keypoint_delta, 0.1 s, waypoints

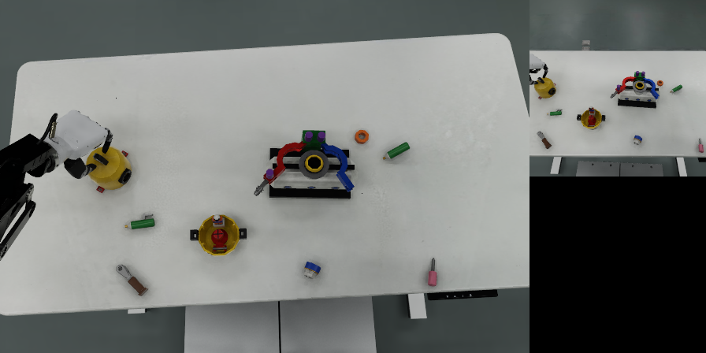R 420 679 196, -80 59 11, 18 5 98, 25, tips -42 126 187, -45 172 205, -49 122 152, -69 128 142, -89 134 133. L -324 874 312, 15 98 -9, 48 0 88, 29, tips 37 97 198, 41 161 211, 44 111 155, 65 115 148, 87 119 142. Camera 959, 0 95 30, 100 0 0

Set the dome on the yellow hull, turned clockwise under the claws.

R500499500499500496501501506t500501500i500499500m500500500r500500500l500500500 L500500500485499476513500526t500508499i500491498
